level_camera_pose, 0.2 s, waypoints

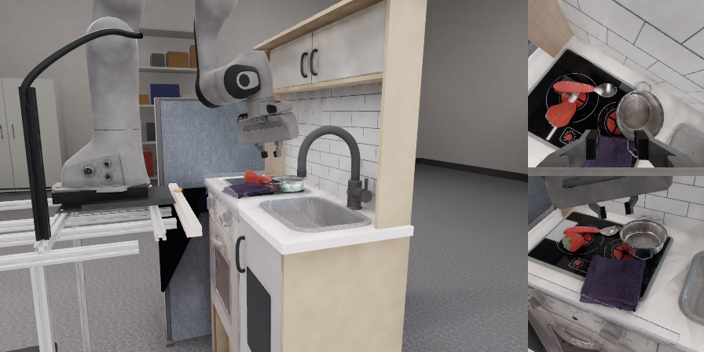R 19 117 1034, 18 98 2, 76 -13 -64, 37. Camera 215, 0 17 98, 100 0 0
R505529508518598502576487436037

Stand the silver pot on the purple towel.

R505532508519598502576487436038
